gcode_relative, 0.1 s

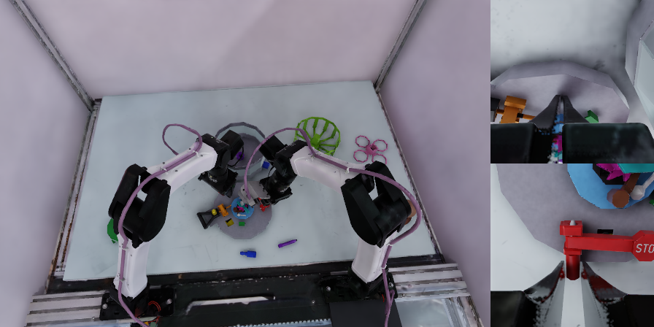R 267 -92 41, -19 39 -90, 89 45 0, 12. L 306 48 34, 6 6 -100, 75 -66 0, 0. Camera -91 5 923, 49 -2 -87, -7 -100 -1

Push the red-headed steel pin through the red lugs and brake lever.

T1 G91 G1 X1.9 Y-4.1 Z-1.2 A-1.0 B-0.6 C-0.1 S0.0
T2 G91 G1 X-0.6 Y0.0 Z0.1
